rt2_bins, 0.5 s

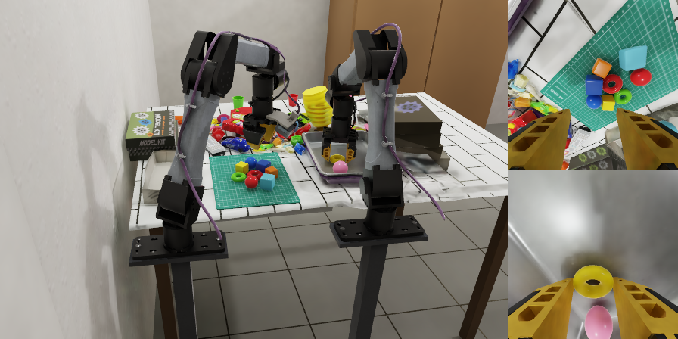R 345 -240 20, -2 1 -100, -30 -95 0, 46. L 319 -3 101, 1 -1 -100, -78 62 -1, 57. Camera -756 165 603, 87 -12 -48, -13 -99 0

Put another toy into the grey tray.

0 128 128 128 128 128 128 255 128 128 128 129 129 128 97
